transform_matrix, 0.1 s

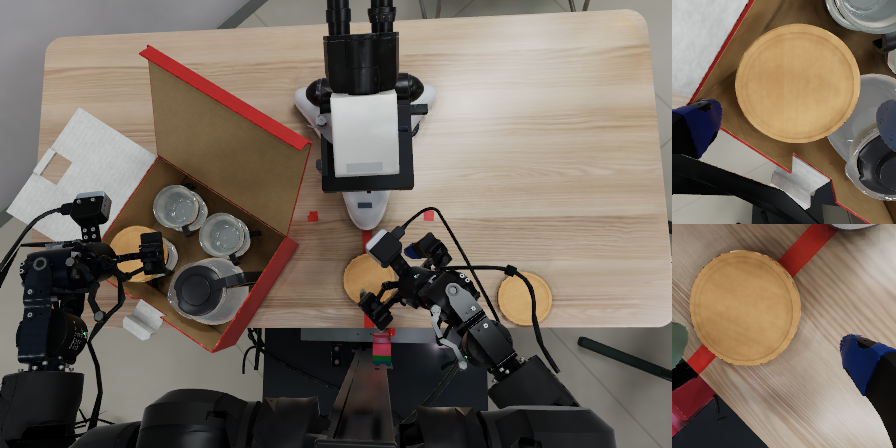R 179 -29 58, 19 41 -89, 70 -69 -16, 99. L 205 390 157, 20 6 -98, 11 -99 -4, 100. Camera 143 -4 926, 14 7 -99, 1 -100 -7
right matrix: 0.685 0.702 0.194 0.179 0.596 -0.693 0.405 -0.029 0.420 -0.162 -0.893 0.058; gripper: 0.099
left matrix: 0.973 0.112 0.204 0.205 0.101 -0.993 0.064 0.390 0.210 -0.042 -0.977 0.157; gripper: 0.100

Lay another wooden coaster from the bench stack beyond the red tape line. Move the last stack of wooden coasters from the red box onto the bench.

right matrix: 0.682 0.706 0.191 0.179 0.599 -0.689 0.408 -0.020 0.420 -0.164 -0.893 0.058; gripper: 0.100
